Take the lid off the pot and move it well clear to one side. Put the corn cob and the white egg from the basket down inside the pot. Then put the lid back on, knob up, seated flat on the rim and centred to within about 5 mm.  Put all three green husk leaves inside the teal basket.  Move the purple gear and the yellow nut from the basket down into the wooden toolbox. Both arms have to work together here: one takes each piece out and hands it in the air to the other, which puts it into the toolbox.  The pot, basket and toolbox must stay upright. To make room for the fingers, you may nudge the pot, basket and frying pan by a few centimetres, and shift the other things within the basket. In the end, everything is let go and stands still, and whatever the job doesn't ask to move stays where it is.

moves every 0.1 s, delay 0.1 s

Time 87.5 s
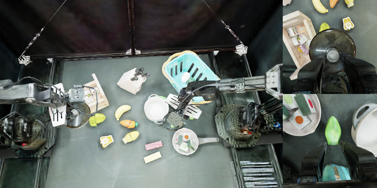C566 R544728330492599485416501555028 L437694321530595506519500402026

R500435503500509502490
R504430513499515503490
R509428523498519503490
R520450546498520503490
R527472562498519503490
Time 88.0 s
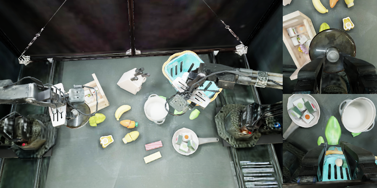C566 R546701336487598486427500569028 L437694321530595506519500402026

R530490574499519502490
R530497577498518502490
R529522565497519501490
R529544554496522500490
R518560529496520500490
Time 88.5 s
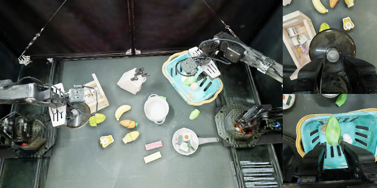C566 R560701366481597488450501587028 L437694321530595506519500402026

R510566510496518501490
R502559499498510501490
R502551498499505500490
R503546497
R503543496
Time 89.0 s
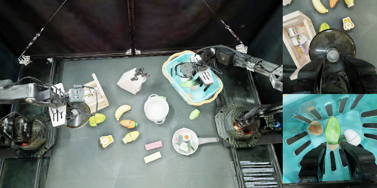C566 R563725371477597490467502594028 L437694321530595506519500402026

R502537497
R502531497
R501518498
R500508498
R502506497499500499514
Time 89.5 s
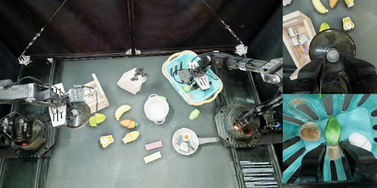C566 R562737371477597490467502594028 L437694321530595506519500402026

R502506497499500499511
R502506497499500499507
R502505497
R503506496
R503506496
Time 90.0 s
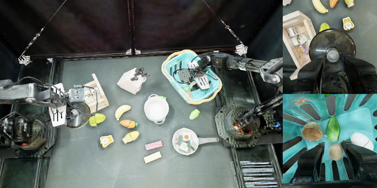C566 R562737372476597491468501595037 L437694321530595506519500402026

R500491501500500499500
R498476506502500500500
R497458505501503499500
R497445504500507498500
R499438501498522490500
R500435499496535482500
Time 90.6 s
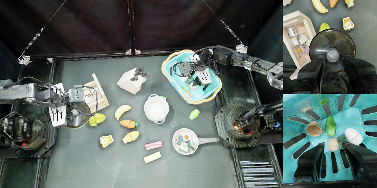C566 R562723373479597491477504597037 L437694321530595506519500402026

R499434496499542480500
R500437492502544479500
R500451478508545480500
R499466463512545481500
R500482448517544483500
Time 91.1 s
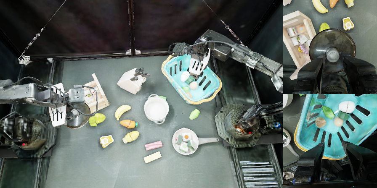C566 R563700367508600496549499587037 L437694321530595506519500402026

R502493439520543484500
R501497437525542488500
R499498438528541490500
R500504446532539495500
R502511452535538498500
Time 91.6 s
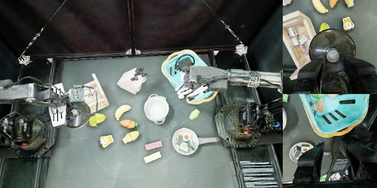C566 R561696340532593516590464526037 L437694321530595506519500402026

R502528470537536503500
R504543484538534506500
R504551497537530510500
R505553504535526513500
R506545508526516510500
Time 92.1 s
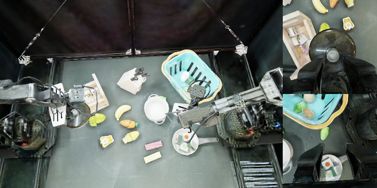C566 R561712328541580544587480454037 L437694321530595506519500402026

R508537510517509506500
R510530513509503502500
R512528516505501500500
R513525516503500499500
R513522516
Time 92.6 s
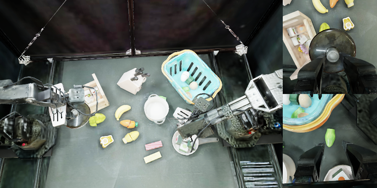C566 R563727331540574553582498442037 L437694321530595506519500402026

R508513512
R504505507502501500500
R501500504
R501498503501500500500
R501498503
